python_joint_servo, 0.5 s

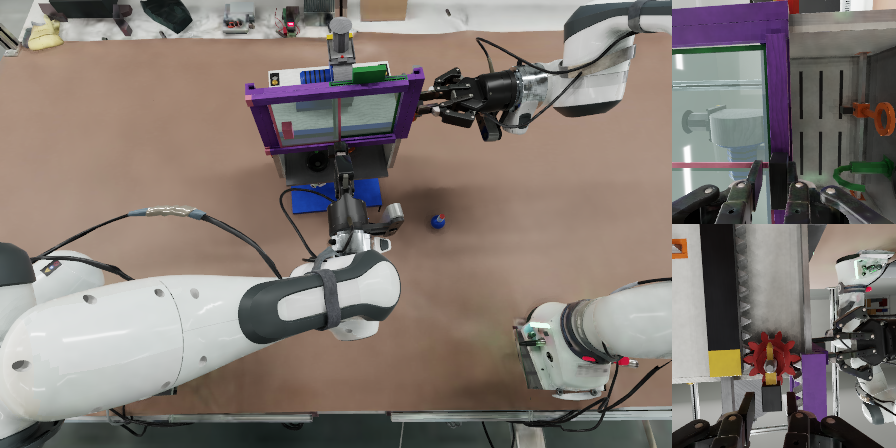R joints 6 0 7 -137 93 97 44, 422 -152 362, -11 99 -6, -99 -11 1, 28. L joints 53 -25 -135 -124 85 100 -51, 326 19 335, 99 11 6, 6 0 -100, 21. Camera -51 23 935, 35 0 -94, 0 -100 -1
right.servo_j([0.109, -0.005, 0.122, -2.391, 1.627, 1.693, 0.760])
right.gripper.move(0.028)
left.servo_j([0.922, -0.442, -2.361, -2.161, 1.483, 1.744, -0.890])
left.gripper.move(0.021)

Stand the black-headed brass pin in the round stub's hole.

right.servo_j([0.027, -0.020, 0.034, -2.399, 1.505, 1.575, 0.766])
left.servo_j([0.951, -0.343, -2.373, -2.155, 1.405, 1.866, -0.799])
